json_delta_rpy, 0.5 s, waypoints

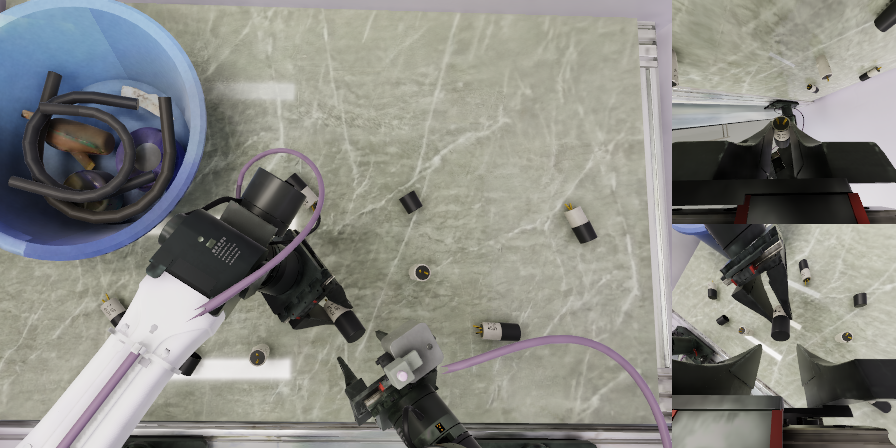R 203 -21 167, 64 53 -55, 53 -83 -19, 56. L 253 15 144, -22 -48 -85, 69 -69 21, 26. Camera 307 29 701, 10 -3 -99, 2 -100 3

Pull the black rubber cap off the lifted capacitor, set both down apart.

{"right": {"position": {"x": 23.3, "y": 14.4, "z": -3.8}, "rotation": {"roll": 3.3, "pitch": -1.7, "yaw": -2.1}}, "left": {"position": {"x": 1.6, "y": 1.3, "z": -1.1}, "rotation": {"roll": 0.2, "pitch": 0.2, "yaw": 0.5}, "grip": 0.00}}
